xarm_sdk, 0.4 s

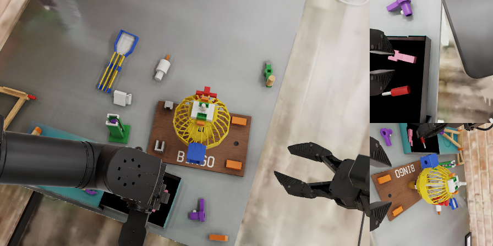R 352 -181 180, 44 69 -57, 84 -54 -1, 61. L 306 119 67, 13 -4 -99, 30 95 0, 28. Camera 154 42 1013, 33 0 -94, -1 -100 0
right.set_servo_cartesian([352.3, -180.9, 180.1, -179.5, -55.1, 56.9])
right.set_gripper_position(477)
left.set_servo_cartesian([306.4, 119.2, 67.4, -179.8, 7.9, 162.4])
left.set_gripper_position(221)

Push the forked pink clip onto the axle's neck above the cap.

right.set_servo_cartesian([352.3, -181.0, 179.9, -179.4, -55.1, 56.8])
right.set_gripper_position(481)
left.set_servo_cartesian([277.4, 121.1, 56.1, -180.6, 9.8, 150.8])
left.set_gripper_position(222)
